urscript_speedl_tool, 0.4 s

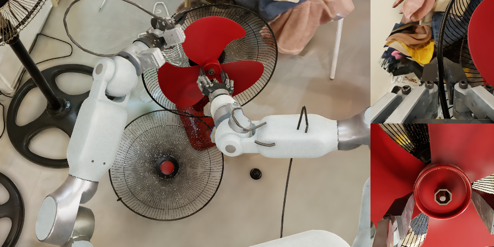R 82 989 634, -15 35 92, -96 -29 -4, 64. L -3 812 704, 55 19 82, 41 79 -46, 8. Camera 1433, 0 91 41, 100 0 0

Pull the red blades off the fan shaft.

speedl(in_tool([-0.001, -0.001, -0.021, -0.01, -0.01, 0.00]), a=5) # right
rq_move(199) # right
speedl(in_tool([0.002, 0.004, 0.001, 0.00, 0.00, 0.00]), a=5) # left
rq_move(255) # left
